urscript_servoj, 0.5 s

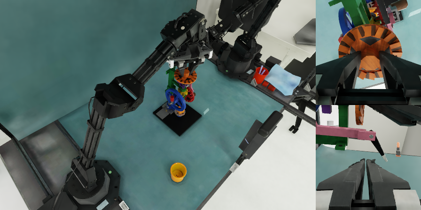R joints -18 -22 53 -31 -35 -70, 65 -69 293, 1 100 0, -11 0 99, 0. L joints -1 28 -51 2 114 -68, -10 -1 293, 3 1 -100, -39 -92 -2, 22. Camera -332 450 824, 43 -42 -80, -69 -72 0
servoj([-0.3115, -0.3811, 0.9248, -0.5464, -0.6171, -1.2207]) # right
rq_move(255) # right
servoj([-0.0241, 0.4895, -0.8978, 0.0273, 1.9883, -1.1874]) # left
rq_move(172) # left

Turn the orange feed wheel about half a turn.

servoj([-0.0238, 0.5001, -0.9076, 0.0224, 1.9873, -0.3386]) # left
rq_move(213) # left
